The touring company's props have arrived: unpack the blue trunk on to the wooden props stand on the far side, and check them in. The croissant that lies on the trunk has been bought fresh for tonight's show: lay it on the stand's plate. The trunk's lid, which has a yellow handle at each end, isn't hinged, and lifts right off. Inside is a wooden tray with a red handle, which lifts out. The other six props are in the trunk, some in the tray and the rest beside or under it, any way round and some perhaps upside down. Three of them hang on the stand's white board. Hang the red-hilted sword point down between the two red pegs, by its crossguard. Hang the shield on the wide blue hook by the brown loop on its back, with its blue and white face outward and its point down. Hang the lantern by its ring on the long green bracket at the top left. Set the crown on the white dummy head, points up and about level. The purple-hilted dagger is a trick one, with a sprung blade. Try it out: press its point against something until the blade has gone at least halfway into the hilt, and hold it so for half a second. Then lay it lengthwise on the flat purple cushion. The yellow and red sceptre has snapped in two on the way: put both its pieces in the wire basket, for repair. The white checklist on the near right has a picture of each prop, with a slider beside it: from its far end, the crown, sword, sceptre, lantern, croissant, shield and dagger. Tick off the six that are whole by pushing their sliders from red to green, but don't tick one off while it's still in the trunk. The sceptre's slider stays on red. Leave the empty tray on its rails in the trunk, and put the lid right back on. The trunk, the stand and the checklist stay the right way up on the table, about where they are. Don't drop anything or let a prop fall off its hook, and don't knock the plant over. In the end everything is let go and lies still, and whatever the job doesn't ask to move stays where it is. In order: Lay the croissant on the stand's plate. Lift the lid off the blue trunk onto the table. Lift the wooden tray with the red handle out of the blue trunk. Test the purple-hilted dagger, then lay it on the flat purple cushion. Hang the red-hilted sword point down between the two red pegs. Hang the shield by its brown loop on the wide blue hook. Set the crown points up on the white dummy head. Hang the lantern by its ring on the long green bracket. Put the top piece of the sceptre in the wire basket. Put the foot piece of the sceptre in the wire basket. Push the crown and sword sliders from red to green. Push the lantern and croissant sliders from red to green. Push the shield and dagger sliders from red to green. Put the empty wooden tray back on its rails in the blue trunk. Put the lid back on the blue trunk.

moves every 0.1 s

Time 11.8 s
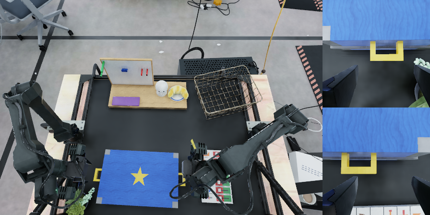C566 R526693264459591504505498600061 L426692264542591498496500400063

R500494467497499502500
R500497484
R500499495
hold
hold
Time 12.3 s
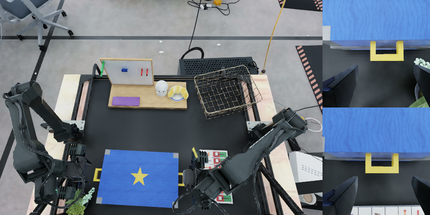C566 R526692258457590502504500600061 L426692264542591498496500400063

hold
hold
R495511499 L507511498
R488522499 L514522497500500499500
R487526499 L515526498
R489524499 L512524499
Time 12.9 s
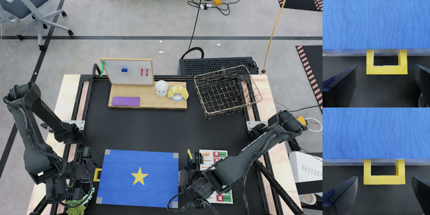C566 R522700258458591502505500600061 L431700263543590498496500400063

R492517500 L508518500
R494512500 L506513500
R497505500500500499460 L502506500500500500460
R499502500500500499460 L500503500501500500460
R500500500500499500460 L500500500500500500460
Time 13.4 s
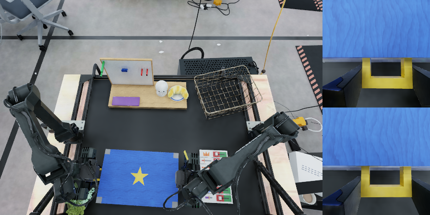C566 R520704258458591502505499600050 L433704263543590498496500400050

R500500499499500500460 L500500500500500500460
R500501499500500500460 L499501501501500500460
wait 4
R500494500 L500494500
R500488500 L500488500
R500477500 L501478500
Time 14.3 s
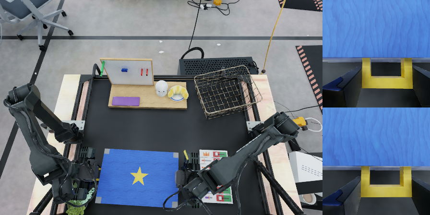C566 R520701258458591503505499600050 L433701263542591499496501400050

R501470500 L500471500
R501464501 L500464500
R501462502 L500462501
R501471510 L500473510
R501483518 L500485518
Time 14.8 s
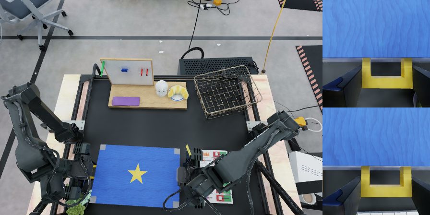C566 R520686260458591503505499600050 L433686265543590499496500400050

R502494537 L501495537
R502498552 L501499551
R502501563500499501490 L501501562
R501501567 L501500565
R502500568501499500490 L501500567501500500490
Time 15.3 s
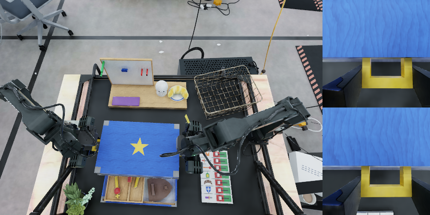C566 R520686289459591502504500600050 L433686293542591498497500400050

R502499568 L500500567
R502502561 L500503561
R501504554500499501490 L500505554501500500490
R501515539 L501515539
R501523528 L501524527
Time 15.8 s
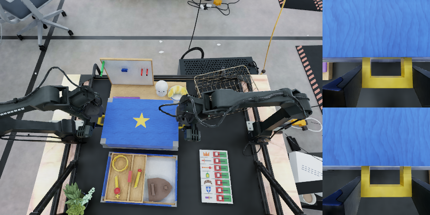C566 R521690315459591502503500600050 L434690319542591499497500400050

R500536514 L500538514
R499544506 L500545506
R498547501 L500547501
R498543500 L500544501
R499532500 L500532500
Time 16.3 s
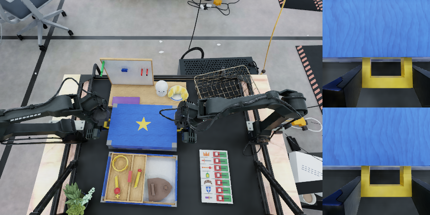C566 R521709318458591501503500600050 L434709321542591498497500400050

R500521500 L500522500
R500514500 L500515500
R500513500 L500513501
R500507500 L500507501
R501502500 L500502500
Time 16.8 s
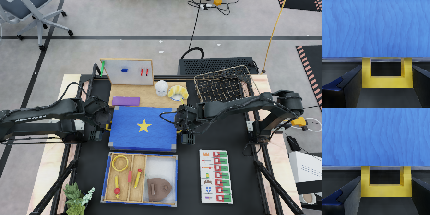C566 R521717318458591501503500600050 L433717321542591499497500400050

hold
hold
hold
hold
R500500500501500500514 L500500500500500500514
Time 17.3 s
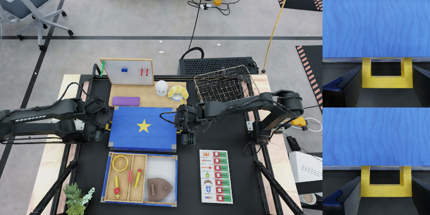C566 R521717318458591501503500600050 L434717321542591499497500400050

R500500500501500500511 L500501500500500500512
R504492500500500500510 L496492501500500500510
R508484500 L492484500
R513474500 L490476500
R516470498500499501500 L489474498
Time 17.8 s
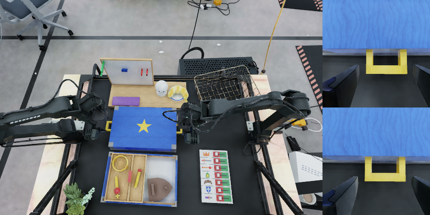C566 R524711317458591501503500600060 L431712322542591499497500400061

R524468490500496507500 L497478491
R530469483499494512500 L504483483500500501500
R537468475499491517500 L516486469
R540466472498490519500 L524487458
R542465471498490520500 L529487449499500501490
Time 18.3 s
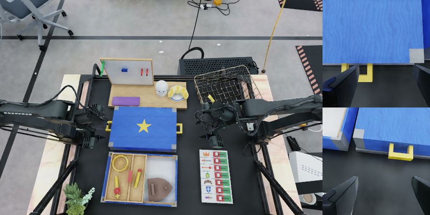C566 R541692307437577492489502599060 L436702308542591499497500400059

R541465472498490520500 L531487446499500502490
R536469475499491517500 L532486444499500501494
R532473479499493515500 L532486444500500502500
R523481485499495511500 L532486445500501502506
R516486490499496507500 L532486445499501502506
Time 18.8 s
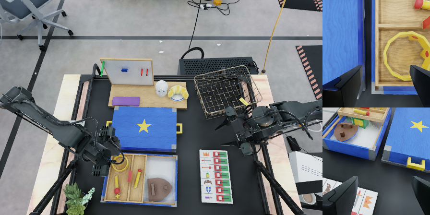C566 R556679296421558480476500597060 L452696280537593499496500400055

R508493495500498504500 L528488450
R503497499 L526488454499500501500
L520491466
L514493475500500501500
L507497488
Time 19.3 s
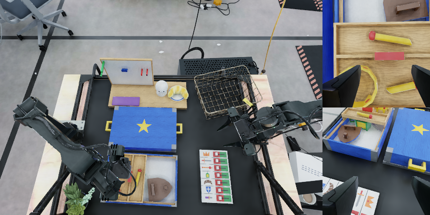C566 R558678296420557480475499597060 L462692263535594499495500400057

L502499495
hold
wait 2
L505512499
L510524498
L511529498
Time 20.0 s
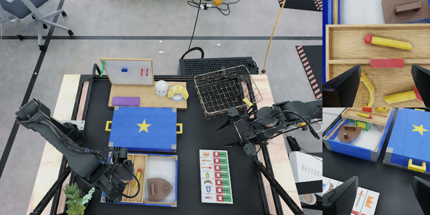C566 R558678296420557480475499597060 L464696262535594499496500400057

L510525499
L507518499
L505513499
L502506499499500500460
L501502500499500500460
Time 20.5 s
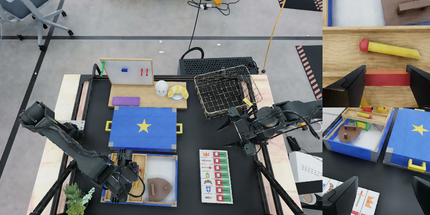C566 R558678296420557480475499597060 L468705262535594499496500400044

L499501500500500501460
L500500500500500501460
L500500499500500500460
L500500500500500500460
L499496501
